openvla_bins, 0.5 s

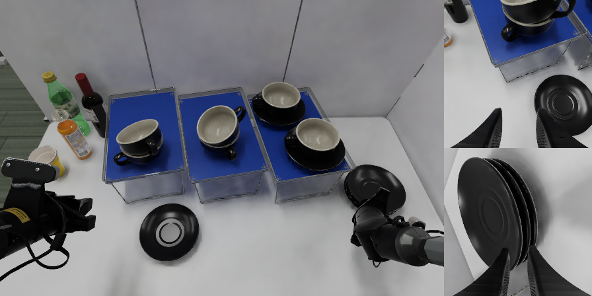R 365 155 709, 40 -5 91, -38 90 22, 15. L -262 100 513, 13 -6 99, 98 15 -13, 29. Camera 732, 0 -61 -79

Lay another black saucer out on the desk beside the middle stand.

128 128 128 128 128 128 35 128 128 128 128 128 128 74
